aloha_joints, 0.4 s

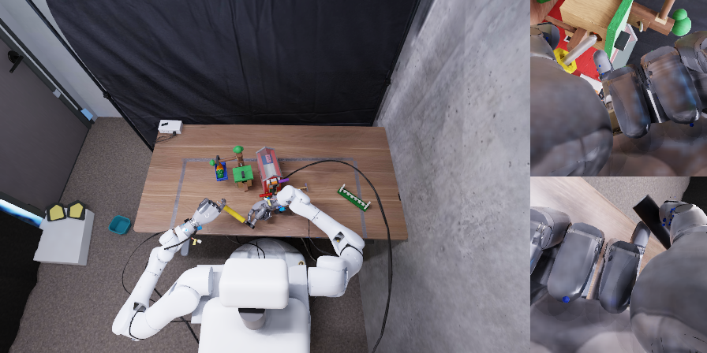R joints -29 -37 -51 -110 7 -37 57, 317 67 94, -83 39 -40, -52 -27 81, 14, tips -53 -151 231, -51 -173 231, -28 -145 135, -6 -146 132, 13 -153 122. L joints 106 49 -21 -125 92 -12 36, 395 218 193, 80 -6 -59, 46 -57 68, 38, tips -72 143 218, -72 190 219, -37 152 123, -16 154 122, 3 162 113. Camera -103 -32 1455, 46 2 -89, 1 -100 -2
[1.844, 0.861, -0.365, -2.187, 1.606, -0.211, 0.624, 0.40, -0.072, 0.143, 0.218, -0.072, 0.190, 0.219, -0.037, 0.152, 0.123, -0.016, 0.154, 0.122, 0.003, 0.162, 0.113, -0.505, -0.640, -0.888, -1.916, 0.116, -0.648, 0.990, 0.14, -0.053, -0.151, 0.231, -0.051, -0.173, 0.231, -0.028, -0.145, 0.135, -0.006, -0.146, 0.132, 0.013, -0.153, 0.122]

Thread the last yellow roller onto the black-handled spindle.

[1.842, 0.874, -0.387, -2.177, 1.587, -0.227, 0.633, 0.42, -0.072, 0.144, 0.218, -0.072, 0.190, 0.219, -0.037, 0.152, 0.123, -0.016, 0.154, 0.121, 0.003, 0.162, 0.113, -0.505, -0.640, -0.888, -1.916, 0.116, -0.648, 0.990, 0.00, -0.053, -0.151, 0.231, -0.051, -0.173, 0.231, -0.028, -0.145, 0.135, -0.006, -0.146, 0.132, 0.013, -0.153, 0.122]
